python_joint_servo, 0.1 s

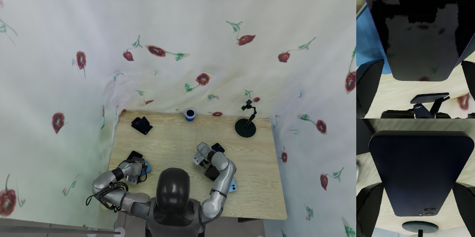R joints -106 -41 119 15 7 14 58, 337 -167 48, 16 -32 -93, 77 64 -9, 70. L joints -57 90 -68 -25 66 -32 -49, 241 240 38, 40 18 -90, 8 97 23, 82. Camera -86 -6 1206, 48 3 -87, 9 -100 1
right.servo_j([-1.859, -0.712, 2.071, 0.261, 0.114, 0.246, 1.019])
right.gripper.move(0.070)
left.servo_j([-0.992, 1.575, -1.195, -0.434, 1.144, -0.560, -0.856])
left.gripper.move(0.082)

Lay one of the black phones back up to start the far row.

right.servo_j([-1.883, -0.733, 2.103, 0.242, -0.006, 0.107, 0.924])
right.gripper.move(0.028)
